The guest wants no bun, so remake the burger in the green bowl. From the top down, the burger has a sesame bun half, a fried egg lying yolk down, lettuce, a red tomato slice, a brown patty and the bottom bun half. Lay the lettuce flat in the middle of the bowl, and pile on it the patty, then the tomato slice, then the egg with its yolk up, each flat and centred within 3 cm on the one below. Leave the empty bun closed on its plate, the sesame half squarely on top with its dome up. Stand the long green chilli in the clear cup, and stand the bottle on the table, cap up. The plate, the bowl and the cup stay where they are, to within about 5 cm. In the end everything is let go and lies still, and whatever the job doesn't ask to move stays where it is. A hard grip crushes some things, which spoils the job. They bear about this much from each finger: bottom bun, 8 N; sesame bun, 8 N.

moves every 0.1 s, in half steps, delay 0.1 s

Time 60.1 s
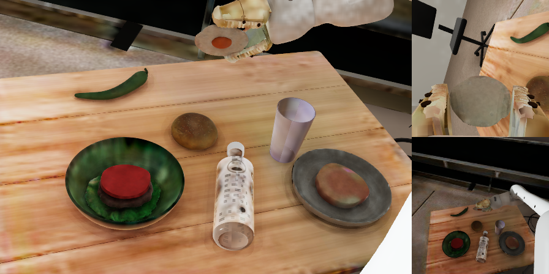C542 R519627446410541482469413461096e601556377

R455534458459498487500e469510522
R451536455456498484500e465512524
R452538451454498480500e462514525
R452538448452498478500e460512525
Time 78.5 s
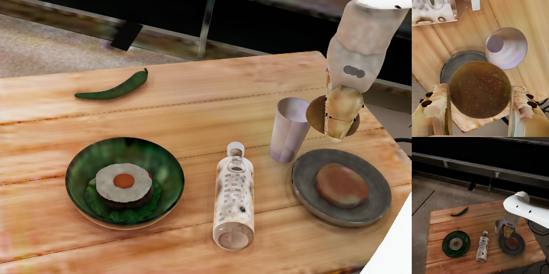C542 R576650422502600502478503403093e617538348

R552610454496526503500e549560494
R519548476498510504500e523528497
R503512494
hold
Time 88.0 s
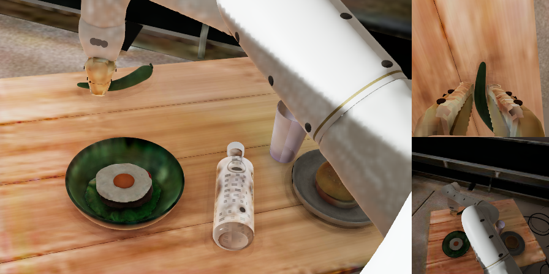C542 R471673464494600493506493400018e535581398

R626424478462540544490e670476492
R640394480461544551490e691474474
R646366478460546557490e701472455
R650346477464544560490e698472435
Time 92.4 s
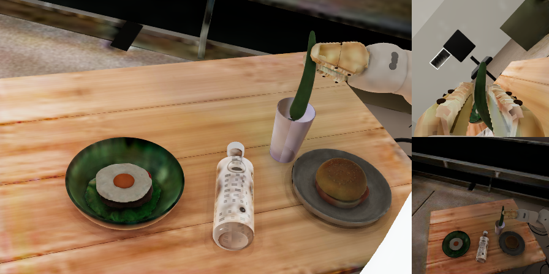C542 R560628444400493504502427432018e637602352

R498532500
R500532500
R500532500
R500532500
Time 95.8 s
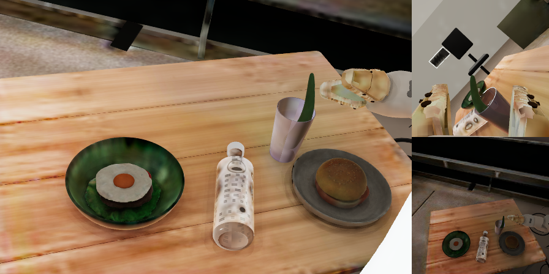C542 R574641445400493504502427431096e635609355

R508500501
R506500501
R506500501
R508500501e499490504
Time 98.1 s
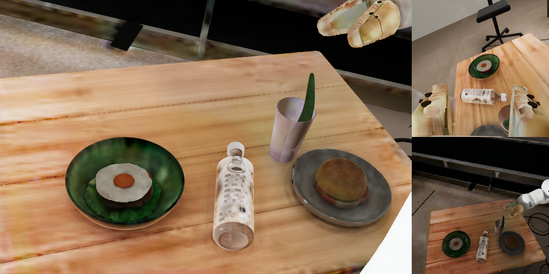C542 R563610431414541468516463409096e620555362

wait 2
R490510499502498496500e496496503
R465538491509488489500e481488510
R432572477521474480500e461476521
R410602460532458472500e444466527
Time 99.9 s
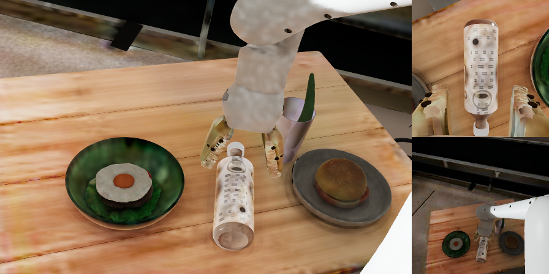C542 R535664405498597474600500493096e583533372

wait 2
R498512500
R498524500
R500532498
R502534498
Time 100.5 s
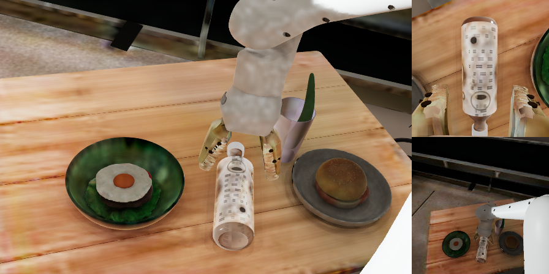C542 R534666405498597474600501493096e583534373

R504522501
R504520501
R504524501
R502528500
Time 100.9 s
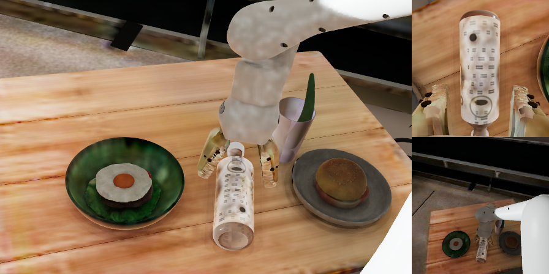C542 R534671405498597474600501493096e582537375

R502526500
R502522500
R502516500
R504514501
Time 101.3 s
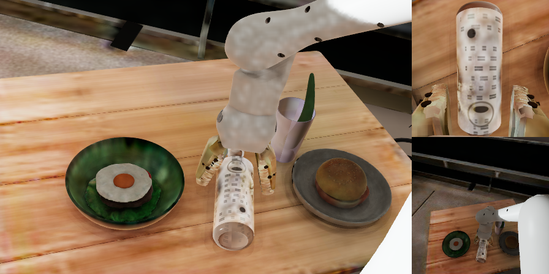C542 R534675405498597474600500493096e581539377

R504516502
R502512502
R502508502
R502504502500500500460
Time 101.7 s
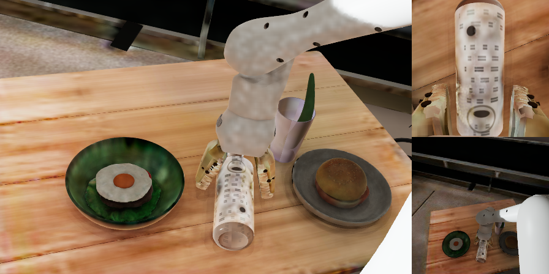C542 R534677404498597474600500493096e581541378

R502504502500500500460
R502502502500500500460
R502502502500500500470
R502502500500500500471
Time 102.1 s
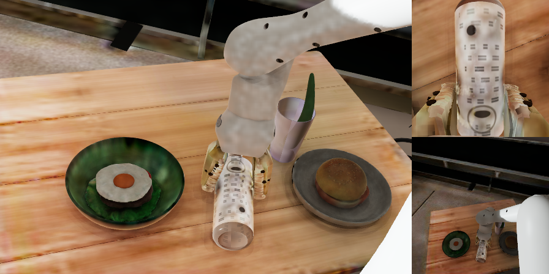C542 R534677405498597474600500493070e581541378

R502502500500500500471
R502490500
R502478500
R500468500
R498464500
R496474499
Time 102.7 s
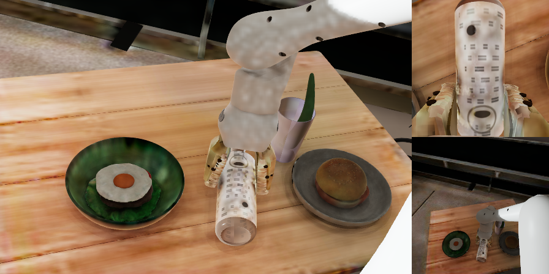C542 R535674405498596474600500493070e582539377

R496488499
R496496498
R496496498
R496496498
hold
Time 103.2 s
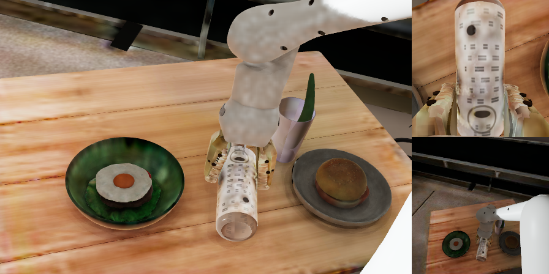C542 R535672405498597474600500493070e582538375

hold
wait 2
R500496500504498502490e505496495
R498488504511494511490e521486480
R497476510520488521490e539474461
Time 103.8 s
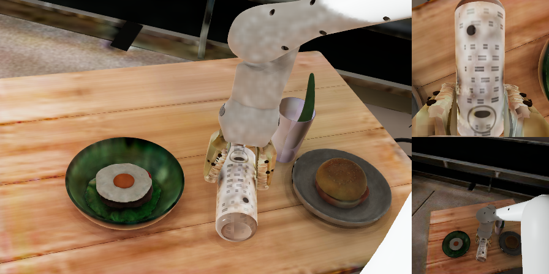C542 R534671405496597476600503495070e584536374

R499462510527484528490e554462442
R499448510534480533490e562454425
R501436508542476534490e564450411
R503426504545476530490e561450401
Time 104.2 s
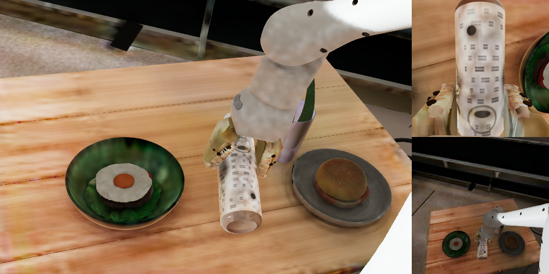C542 R532663407477597495596524512070e593529362

R506422499545476526490e555452398
R507424493543476524490e545458403
R507432489538480517490e533464414
R507448489529486512490e523472432
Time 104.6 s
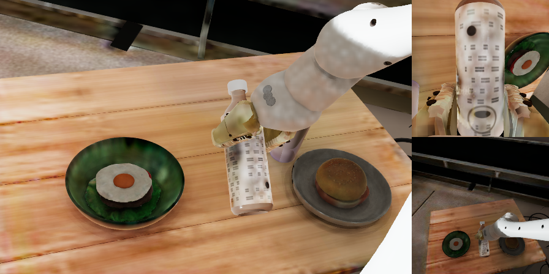C542 R532648406457588519586533539070e603520344

R503466492519492507490e512484457
R504486497508498501490e505494480
hold
hold
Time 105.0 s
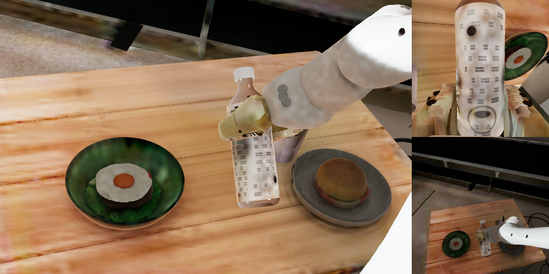C542 R533642405453584526582531548070e606517335

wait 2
R499502504502498502490e504504502
R500506514507494505490e511514507
R501512524515492508490e523524513
R500518528523486511490e532536516
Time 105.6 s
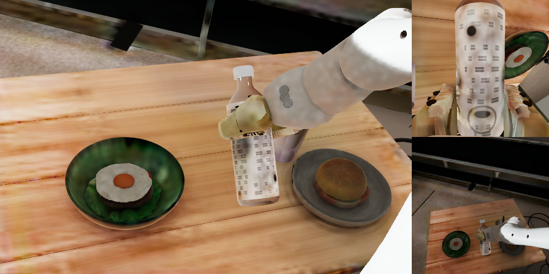C542 R533643407450582528580531552070e608519336

R501520526528482516490e542546519
R501520524532480518490e550556519
R500516516536478521490e557564515
R498512504537476525490e561570510
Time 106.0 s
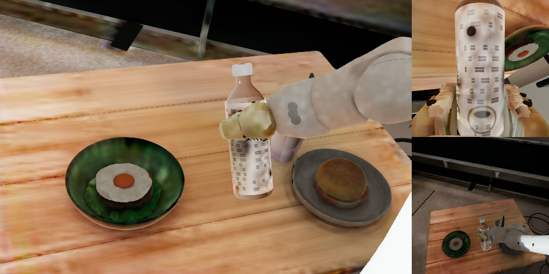C542 R531645412436567538567524571070e616528339

R499508492535478525490e560572506
R502506482535478523490e559574499
R501498474533478524490e557574493
R504498470529482522490e552568490
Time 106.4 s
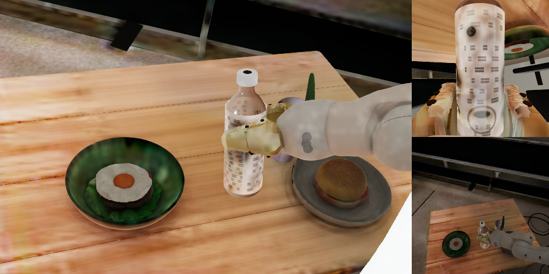C542 R530644410419543540548510587070e627542340

R504498470524486519490e544560487
R503500474518490514490e534546490
R504500484511494509490e519528492
R503502494e508512497
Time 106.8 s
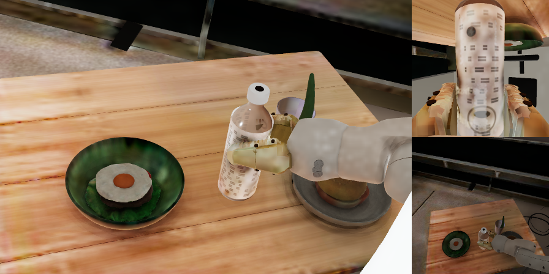C542 R530643404411527537538500593070e635552338

hold
hold
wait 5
R500506500
R500512500
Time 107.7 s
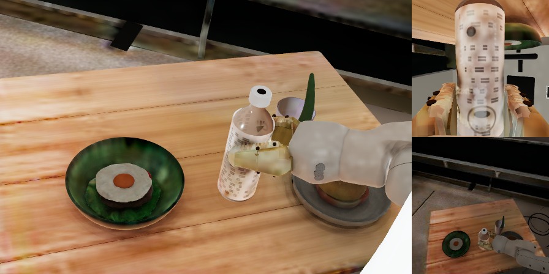C542 R531644404410525536537500593070e636554338

R500516500
R500516500
R500514500
R500512500
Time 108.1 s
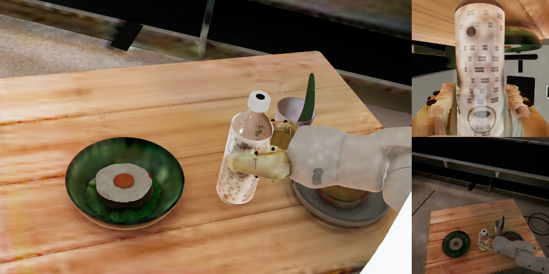C542 R531646404410525536537500593070e637556339

R500512500
R500512500
R498510500
R498508500
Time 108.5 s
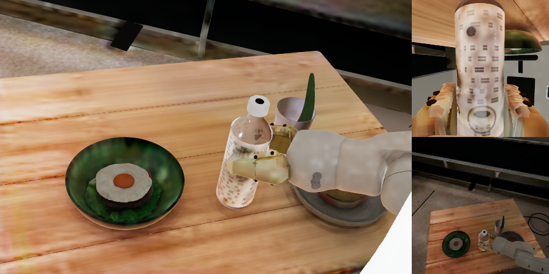C542 R531648404410525536538500593070e637558339

R498508500
R498508500
R498508500
R500508500
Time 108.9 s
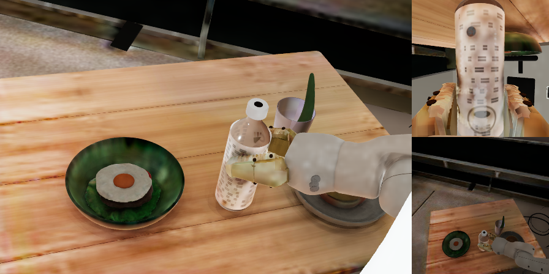C542 R531650404410525536538500593070e637560340

R500508500
R500508500
R498508500
R498508500
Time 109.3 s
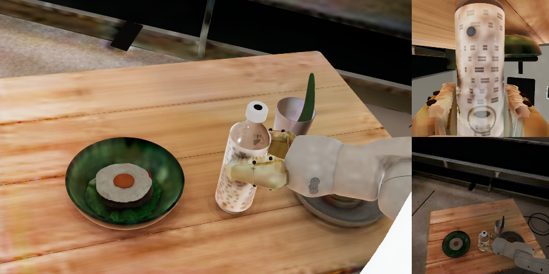C542 R531651404410525536538500593070e638561340

R498506500
R498504500
hold
hold
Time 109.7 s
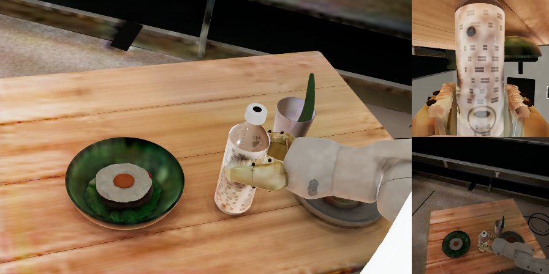C542 R531652404410525536538500593070e638562341

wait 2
R500500500500500500528
R500500500500500500528
R500500500500500500521
hold
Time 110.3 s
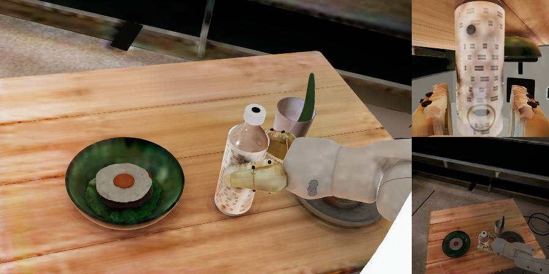C542 R531652404410525536537500593094e638562341

hold
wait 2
R509494495
R517486492
R523482491
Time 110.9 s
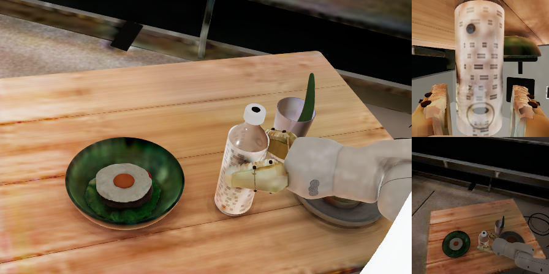C542 R531651403410525536537500593096e638561340

R525482491
R517488492
R517488492
R521484491
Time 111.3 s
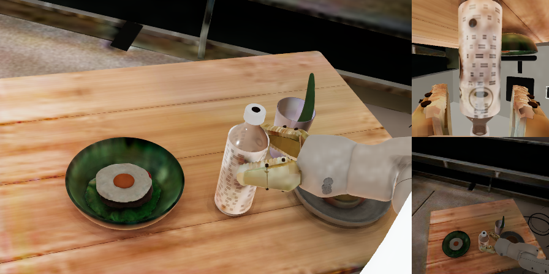C542 R535648402410525536537500593096e637556337

R525482491
R526482489
R521486491
R521486491
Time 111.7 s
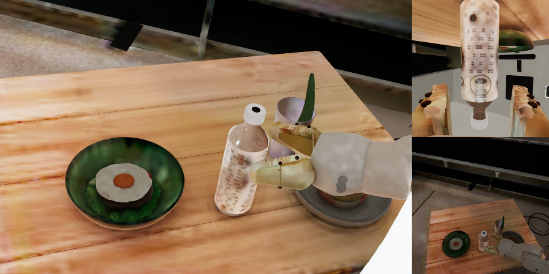C542 R539645400410525536537500593096e637551334

R521484491
R525482491
R526482489
R521484491
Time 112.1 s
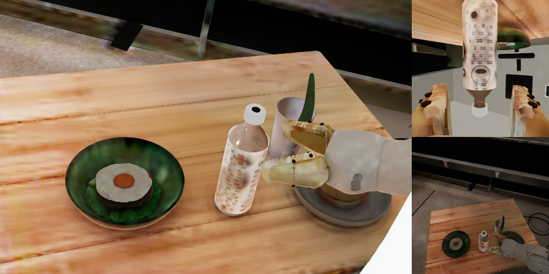C542 R543642399410525536537500593096e636547331

R511492495
R504498497
hold
hold
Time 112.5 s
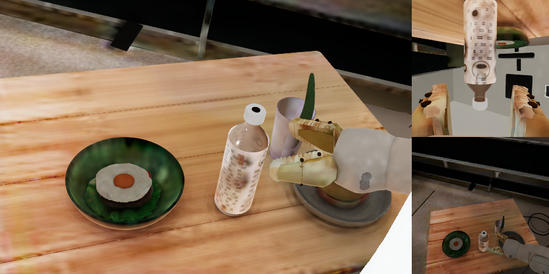C542 R545640398410525536537500593096e636545330

hold
hold
hold
hold
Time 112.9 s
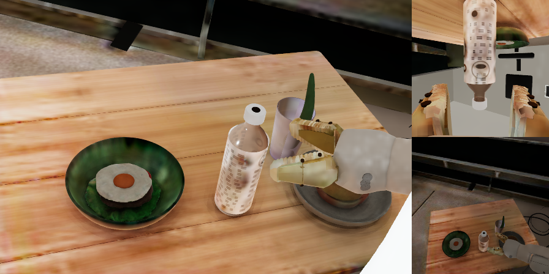C542 R545640398410525536537500593096e636545329

hold
hold
hold
hold
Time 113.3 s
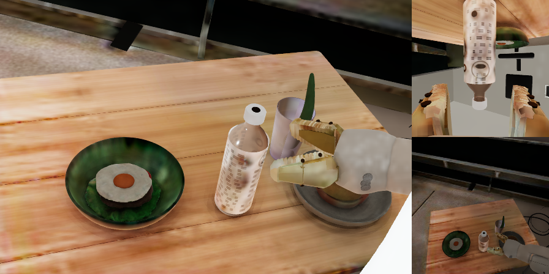C542 R545640398410525536537500593096e636545329

hold
hold
hold
hold
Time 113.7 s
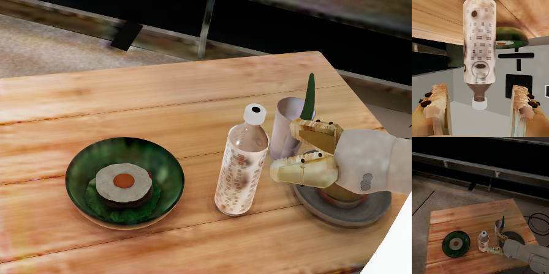C542 R545640398410525536537500593096e636545329

done
